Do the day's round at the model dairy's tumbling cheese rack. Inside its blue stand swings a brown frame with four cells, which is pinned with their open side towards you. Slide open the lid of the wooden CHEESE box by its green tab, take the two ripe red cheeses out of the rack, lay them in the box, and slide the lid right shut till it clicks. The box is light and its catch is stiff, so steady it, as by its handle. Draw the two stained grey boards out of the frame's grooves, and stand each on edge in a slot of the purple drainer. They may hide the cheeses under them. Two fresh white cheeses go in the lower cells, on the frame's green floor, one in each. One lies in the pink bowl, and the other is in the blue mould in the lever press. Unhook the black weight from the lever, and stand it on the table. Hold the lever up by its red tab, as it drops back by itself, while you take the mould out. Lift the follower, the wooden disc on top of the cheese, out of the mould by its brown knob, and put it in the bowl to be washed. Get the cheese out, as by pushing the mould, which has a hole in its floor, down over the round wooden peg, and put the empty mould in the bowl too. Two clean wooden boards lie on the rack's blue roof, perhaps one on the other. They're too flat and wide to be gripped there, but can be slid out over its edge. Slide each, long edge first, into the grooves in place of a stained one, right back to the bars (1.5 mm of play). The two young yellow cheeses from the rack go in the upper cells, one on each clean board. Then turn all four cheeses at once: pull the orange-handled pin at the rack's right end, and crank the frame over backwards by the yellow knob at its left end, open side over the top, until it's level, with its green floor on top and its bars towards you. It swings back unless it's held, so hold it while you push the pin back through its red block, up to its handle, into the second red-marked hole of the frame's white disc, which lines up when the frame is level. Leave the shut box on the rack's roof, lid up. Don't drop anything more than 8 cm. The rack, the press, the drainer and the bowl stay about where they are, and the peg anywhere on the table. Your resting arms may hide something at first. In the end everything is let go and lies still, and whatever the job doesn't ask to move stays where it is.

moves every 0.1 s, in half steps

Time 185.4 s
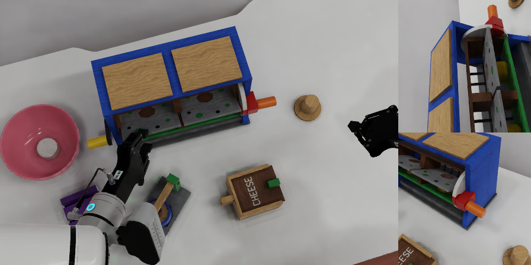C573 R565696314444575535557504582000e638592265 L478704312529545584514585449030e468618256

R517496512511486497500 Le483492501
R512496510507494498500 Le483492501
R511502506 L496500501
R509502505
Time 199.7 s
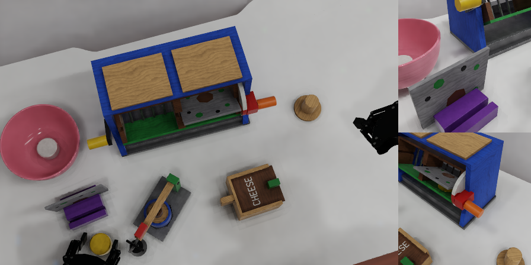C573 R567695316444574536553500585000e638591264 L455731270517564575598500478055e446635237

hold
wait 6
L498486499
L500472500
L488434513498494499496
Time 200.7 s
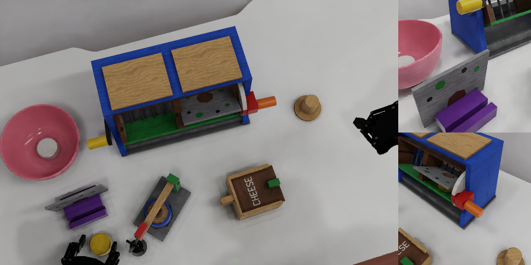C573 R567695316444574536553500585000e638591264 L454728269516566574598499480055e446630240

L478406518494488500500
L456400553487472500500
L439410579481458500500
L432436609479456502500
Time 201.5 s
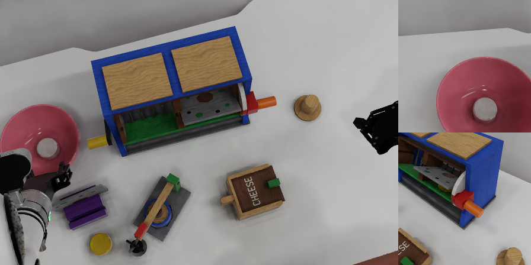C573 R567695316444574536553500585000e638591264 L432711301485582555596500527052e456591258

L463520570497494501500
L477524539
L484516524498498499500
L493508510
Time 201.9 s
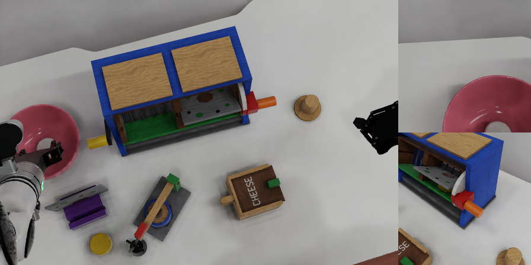C573 R567695316444574536553500585000e638591264 L428715309483583553595500530052e454594257

L498502506
hold
hold
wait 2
L500514508
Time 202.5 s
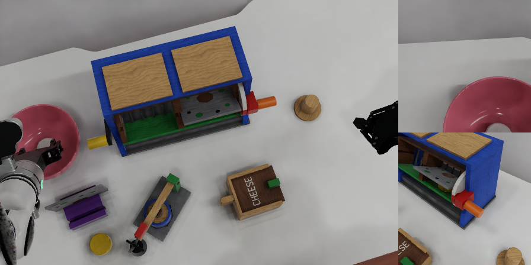C573 R567695316444574536553500585000e638591264 L427715310483583553595500530052e454595257

L495526515
L494548519
L493562523
L498562512
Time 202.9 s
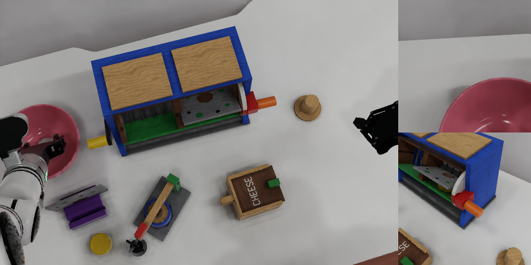C573 R567695316444574536553500585000e638591264 L426724315483583553595500530052e452605255

L499556502
L501540498
L501526496
L500512500502500501475
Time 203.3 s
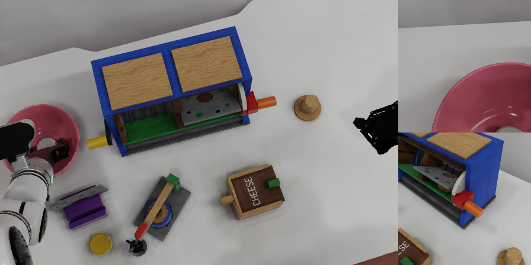C573 R567695316444574536553500585000e638591264 L426732315483583553595500530048e451613253

L500504500500500500475
L499500502500500500485
L498500499500500500488
L498500499500500500488
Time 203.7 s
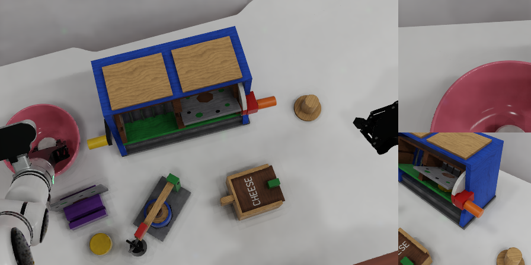C573 R567695316444574536553500585000e638591264 L426732315483583553595500530040e451613253

L498500499500500500488
hold
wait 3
L500486500
L500474500
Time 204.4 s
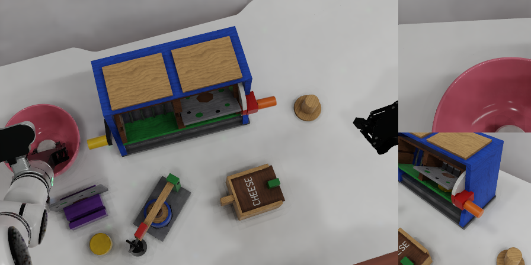C573 R567695316444574536553500585000e638591264 L426731313484584552595500530040e451611254

L500454508
L499442510
L511432497
L526424483500502500490
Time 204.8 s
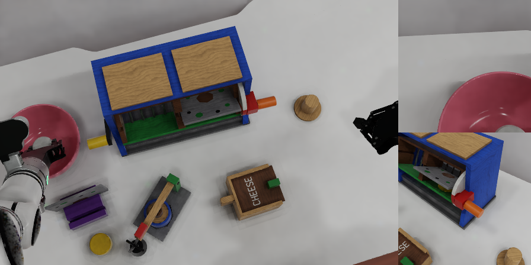C573 R567695316444574536553500585000e638591264 L428721311484584552595499530040e454599256

L550422461496502499490
L562418448496502499490
L573420441494504498490
L572420443496504501490
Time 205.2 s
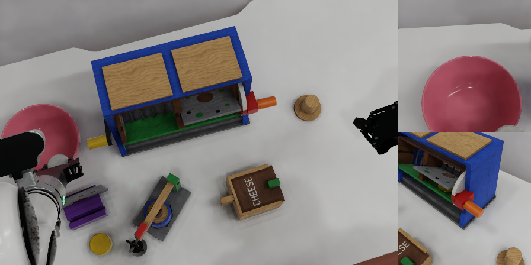C573 R567695316444574536553500585000e638591264 L441706298486587547596499529040e464581258

L585432462494502500490
L600446477492504498490
L607484521492506498490
L599518552490504499490
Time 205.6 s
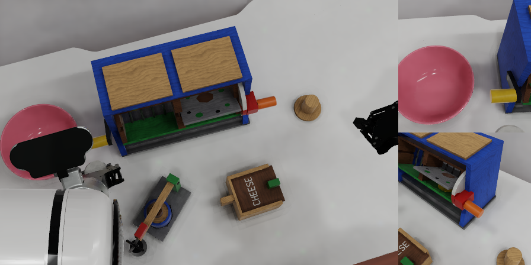C573 R567695316444574536553500585000e638591264 L461699297488590542596500528040e480572256

L595532572492504498490
L585536569492504498490
L568536557494504498490
L555532551494502498490
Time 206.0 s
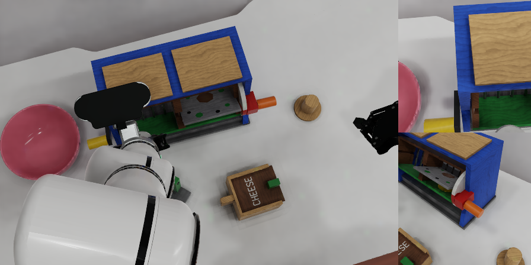C573 R567695316444574536553500585000e638591264 L477706311490592538596499526040e489580257

L529532541
L513530540
L494532538
L489534541
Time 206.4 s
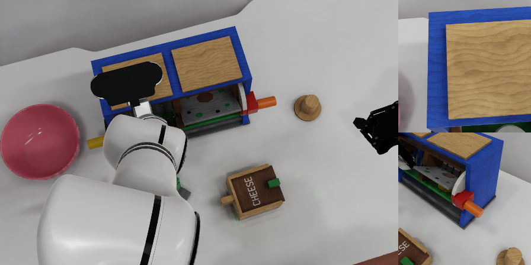C573 R567695316444574536553500585000e638591264 L479712320491593536596499527040e489590259

L487528534
L490524524
L496512513499502502514
L499506502499502502508
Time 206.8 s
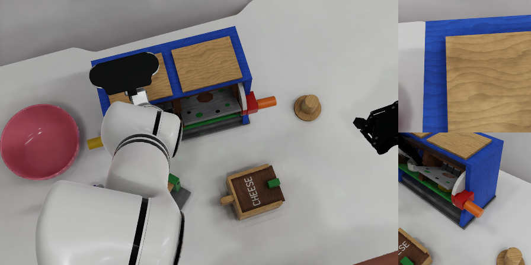C573 R567695316444574536553500585000e638591264 L477716324491593536596499526045e486597260

L500502500500502500505
hold
hold
hold
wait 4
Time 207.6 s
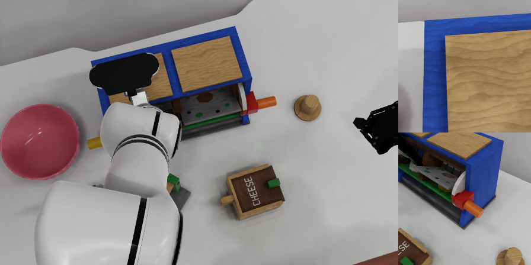C573 R567695316444574536553500585000e638591264 L477716324491593536597499526048e486596260

L507484479
L511470457
L513442460501496496460
L511422470504492495460
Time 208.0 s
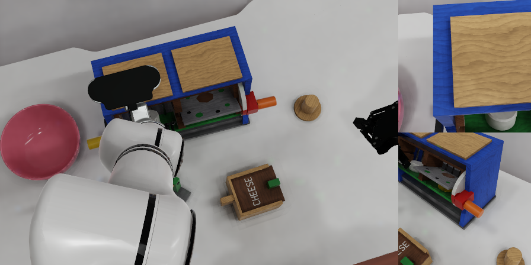C573 R567695316444574536553500585000e638591264 L479709315491593535596499527026e488585258

L505394497508484488465
L502376513508480482484
L489374543513472473500
L486388557515464465500
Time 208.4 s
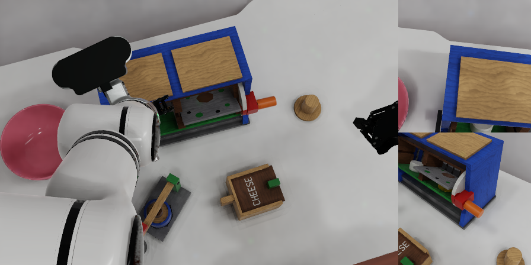C573 R567695316444574536553500585000e638591264 L479685320500591541589481542000e480568254

L473432573515456459500
L469470585514454454500
L463496585514452454500
L465506585514452456500
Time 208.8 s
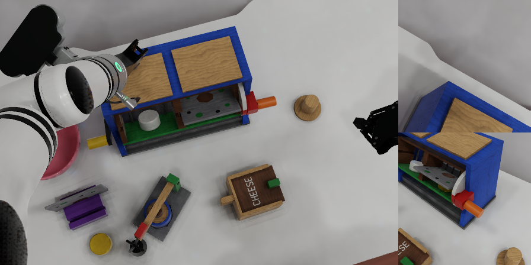C573 R567695316444574536553500585000e638591264 L474678338513583554561451562000e463571254

L468520574513456460500
L478536558512460462500
L485552533508468467500
L488560517506474475500
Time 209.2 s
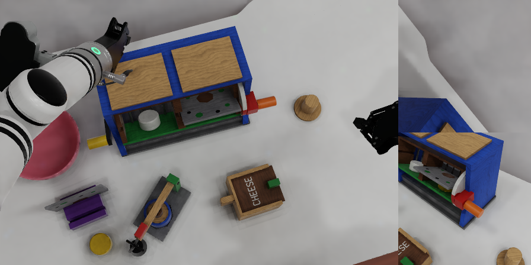C573 R567695316444574536553500585000e638591264 L470684349517574565529433569000e453586256

L493552508503480482500
L497540503502486488500
L497518501502494494500
L499508497
